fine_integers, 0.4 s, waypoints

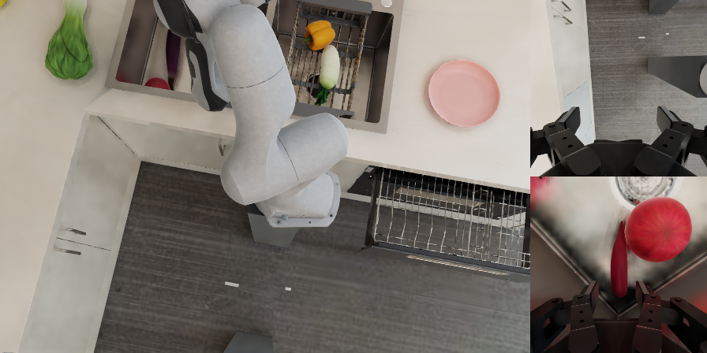R 216 -548 101, -5 4 -100, -61 -79 0, 43. L 334 242 534, 1 -1 -100, -100 2 -1, 85. Camera -6 -7 1498, 4 -21 -98, -98 -18 0
21607,-54843,10059,-29546,10135,985,4268,33381,24225,53449,21977,-22370,219,8491

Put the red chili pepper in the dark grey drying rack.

21010,-54816,2619,-29573,10116,992,4268,33382,24225,53449,21977,-22370,220,8489
